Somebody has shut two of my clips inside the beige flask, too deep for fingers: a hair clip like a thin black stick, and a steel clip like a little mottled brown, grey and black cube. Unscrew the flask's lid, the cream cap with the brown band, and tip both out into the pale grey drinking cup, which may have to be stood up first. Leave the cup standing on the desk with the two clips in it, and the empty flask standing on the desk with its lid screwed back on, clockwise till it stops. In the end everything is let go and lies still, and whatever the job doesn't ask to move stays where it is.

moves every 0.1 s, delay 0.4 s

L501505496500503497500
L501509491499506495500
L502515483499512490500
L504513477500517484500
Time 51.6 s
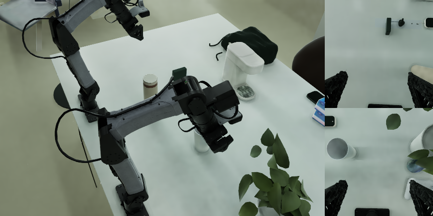C545 R543678396537591518544500410094 L474675545542588522545501411094

L507512474501520480500
L511510474501522477500
L514509474501523476500
L515510474501524476500
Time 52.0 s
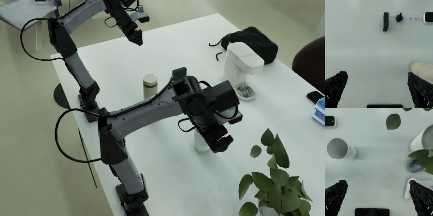C545 R543678396537591518544500410094 L472683541545588515539496408094

L515509473501525476500
L515508472501525476500
L514508472501525475500
L513508471501525475500
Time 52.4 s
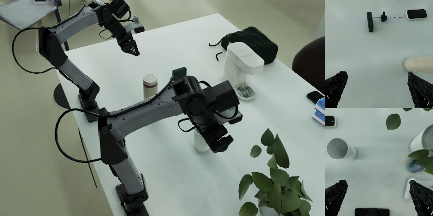C545 R543678396537591518544500410094 L472692533560580504521489403094

L511507470501524475500
L511506470502524475500
L510506470502524474500
L509507470501524474500
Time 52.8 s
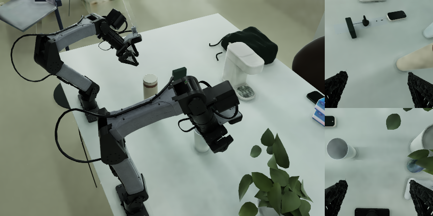C545 R543678396537591518544500410094 L474700525572569488499484401094

L508507470501524474500
L507506470501524474500
L506505472501523475500
L506503474500521478500
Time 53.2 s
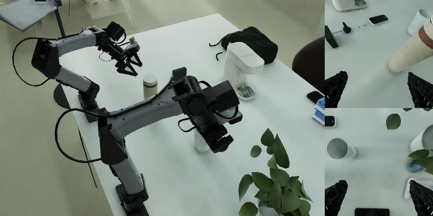C545 R543678396537591518544500410094 L476708516578555471477483404094

L505501477500518480500
L503496482500514484500
L502495484500512485500
L501496486499511487500
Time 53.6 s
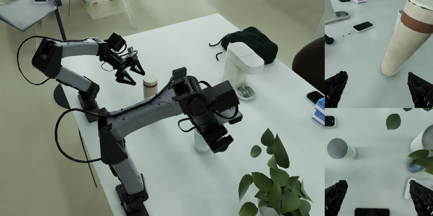C545 R543678396537591518544500410094 L477714510580541457457488410094

L500500484498511489500
L499500485497510490500
L499498485497510490500
L499499485497509490500
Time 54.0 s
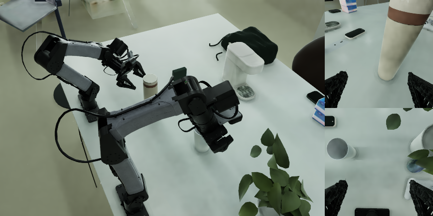C545 R543678396537591518544500410094 L478716506579533449448494415094

L498499485497509491500
L498497488497507492500
L498494491497506494500
L497494492497505495500
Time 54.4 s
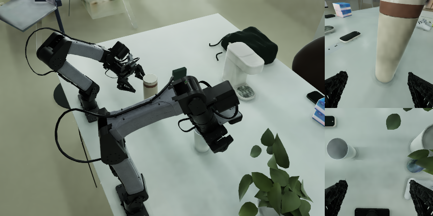C545 R543678396537591518544500410094 L478718504578529444442497418094

L497494491497505496500
L497494492497504496500
L497494492496504496500
L497494492496504497500
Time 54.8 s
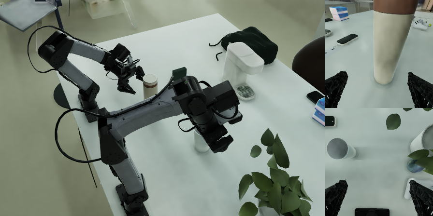C545 R543678396537591518544500410094 L478719503577527442440499420094

L497494492496504497500
L497495492496504497500
L497494492496504497500
L497495492496504497500
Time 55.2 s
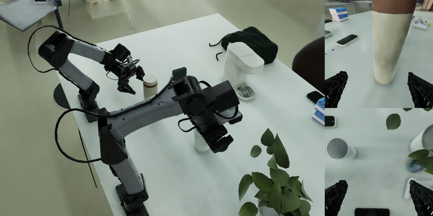C545 R543678396537591518544500410094 L479719503577527442440500420094

L497494492496504497500
L496494492496504497500
L497494492496504497500
L497494492496504497500
L497494492495504497500
L497495492495504498500
L497495492496504498500
L497494492496503497500
L497494492496503497500
L496494492496503497500
L496494492496504498500
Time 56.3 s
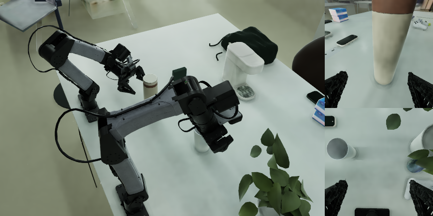C545 R543678396537591518544500410094 L479719503577526442439500420094

L496494492495504498500
L496494492495503498500
L496494492495503498500
L499499484494506497500
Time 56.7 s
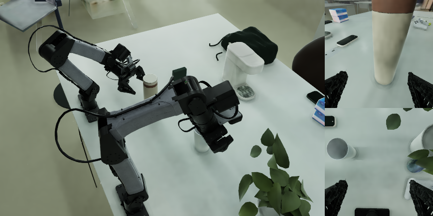C545 R543678396537591518544500410094 L479719503577526442439501420094

L502504476493509496500
L508506473492512495500
L514504479492512495500
L518501484493511493500
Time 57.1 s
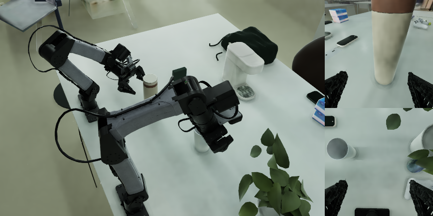C545 R543678396537591518544500410094 L479719503577526441439502421094

L518499484494511491500
L511495487495508492500
L509493488496508492500
L508492488496508492500
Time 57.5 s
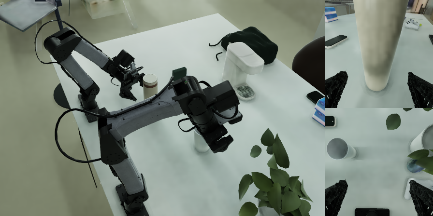C545 R543678396537591518544500410094 L482725496570523432431497428094

L506497485495509494500
L503496488496508496500
L501494490497507495500
L500494490496507496500
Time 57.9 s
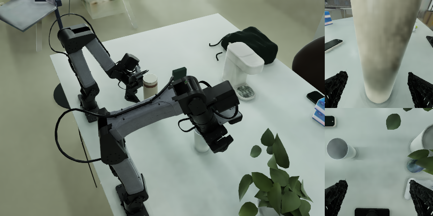C545 R543678396537591518544500410094 L487726493567518428427499432094

L501497489496507497500
L501498488496507497500
L502497488496507496500
L501497490496507497500
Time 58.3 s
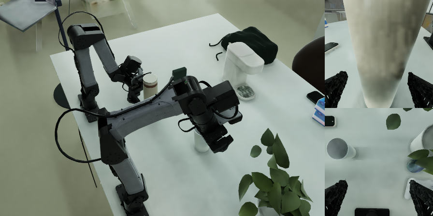C545 R543678396537591518544500410094 L489727490564515425424499435094

L499495493497506497500
L498492495498505497500
L498493495498504498500
L497494495498504498500
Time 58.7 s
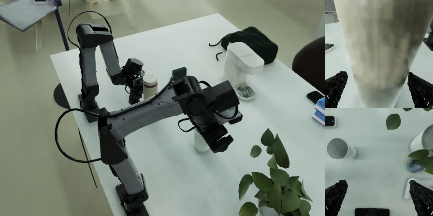C545 R543678396537591518544500410094 L490729488562513422422498438094

L497494496498504499500
L497495496498504499500
L497496496498504500500
L497496496498504500500
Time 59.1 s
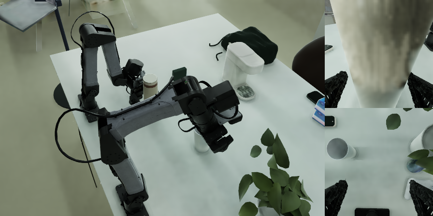C545 R543678396537591518544500410094 L491728488561511422421499438094

L497496496498504500500
L497496496498504500500
L497496496498504500500
L497496496498504500500
L498497497498503500500
L498498498
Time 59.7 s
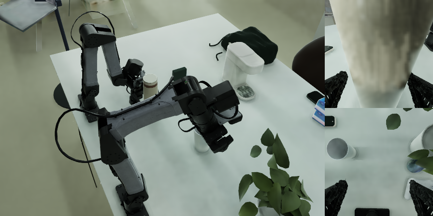C545 R543678396537591518544500410094 L491728488561511422421499439094

L499498499
hold
hold
hold
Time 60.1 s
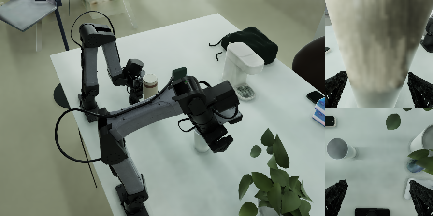C545 R543678396537591518544500410094 L490728487559510420420498441094

L500499499500500499460
L500499500500500500460
L500499500500500499460
L500499500500500499460
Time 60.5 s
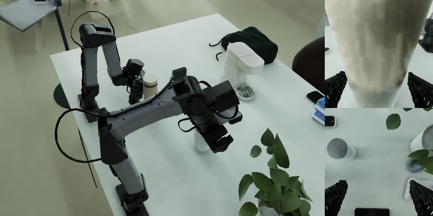C545 R543678396537591518544500410094 L490727487559510419419498441094

L500499500500500499460
L500499500500500499460
R495501511502501502500 L500487500
R491501522505501505500 L500475500
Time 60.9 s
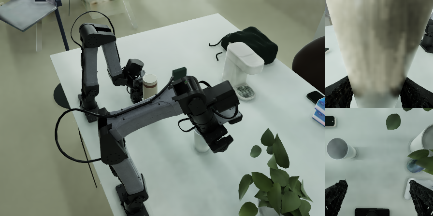C545 R543678396537591518544500410094 L490727487558510419419498441064

R485502534507502508500 L506472502505497498490
R483502539509504510500 L512474505510495497490
R481502540510506511500 L516484507512493499490
R480500540511507512500 L518495509514491500490
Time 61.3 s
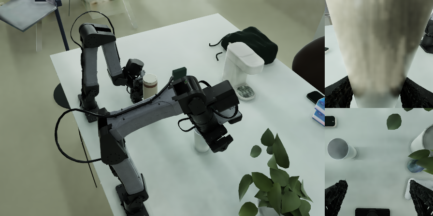C545 R542678398536591520545502411094 L490726487558510419419497441064

R479499541511507513500 L518501510516490500490
R480498541511507513500 L519501511517490499490
R480497542512507513495 L521498512519490496490
R479496543512507512495 L522495513520490494490
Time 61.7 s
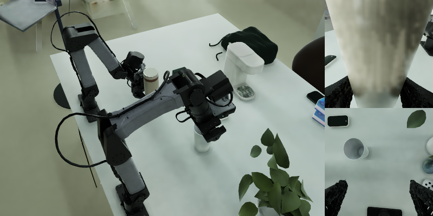C545 R538680410529592526544511411094 L493718487562514423422505438064

R480495543512507511500 L522493513520491493490
R483494546513506511500 L523491514520490493490
R485494548514507511500 L524488515521490492490
R487493548514506510500 L524486515520490491490
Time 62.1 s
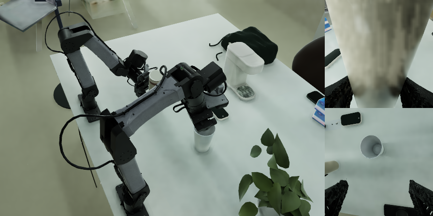C545 R532682423519593532538523411090 L497720489567527431427511433064

R486492549514506510500 L525484516521490490490
R485492550514506510500 L526483516521490490490
R485492549514506510500 L526481516521491490490
R485492550514506510495 L527479517521490489490
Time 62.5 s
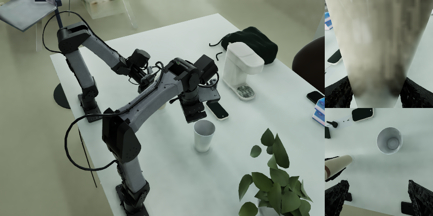C545 R525683435510591539531534412090 L502722491572537441432522430064

R486492549514506510495 L527479518521490489490
R487494547513505510500 L526479517520490489490
R491495537511504509500 L523478516517492489490
R493497531509503507500 L519478514512494490490
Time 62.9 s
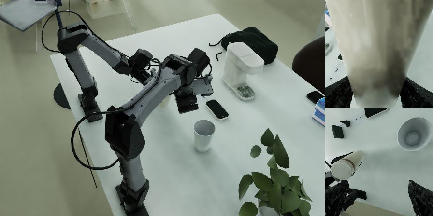C545 R520683448504588548524545414087 L507723493576545452437533430064

R494500528507502506500 L516479512509496491490
R493502526506501505500 L514479509507497491490
R493505524505501505500 L513478507506498491490
R494505520505501505500 L513478506505499491490
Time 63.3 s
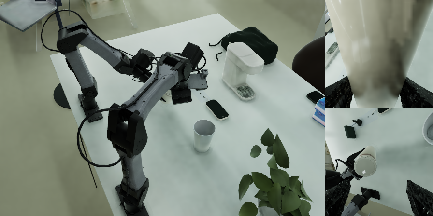C545 R517683458501583555517554418085 L510723495579549463441544432064

R495503518504500504500 L513478506505499491490
R496503518504500504500 L513477506505499490490
R495503518504500504500 L513477506505499490490
R495503517504500503500 L514477506505499490490
